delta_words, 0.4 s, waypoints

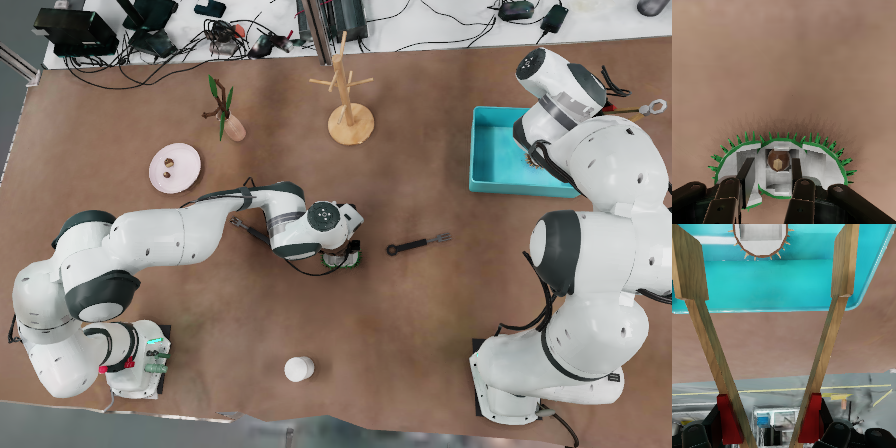R 547 1022 535, 72 69 -5, 9 -2 100, 73. L -160 1196 262, -3 100 0, 100 3 -1, 34. Camera 1247, -13 95 28, 99 14 0

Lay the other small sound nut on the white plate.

R left 6 up 4 near 10 tipnear 2 cw 1 tipleft 1 L right 5 down 15 away 1 tipright 1 close 1
